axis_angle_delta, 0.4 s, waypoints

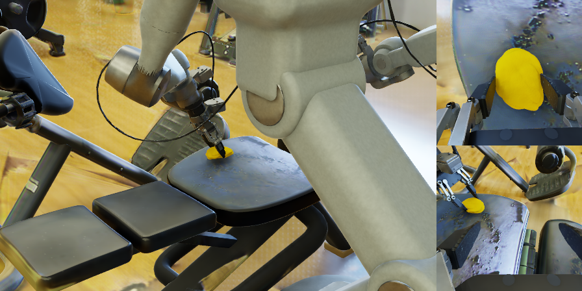R 312 -333 172, 80 21 -56, 28 -96 4, 100. L 431 -145 23, -6 -43 -90, -99 13 0, 56. Camera -795 776 720, 73 -55 -41, -60 -80 0

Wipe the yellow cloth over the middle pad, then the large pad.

left position: -3.1 -1.4 -0.7; rotation: 0.91 -0.24 -0.33 0.7; gripper: 3.5
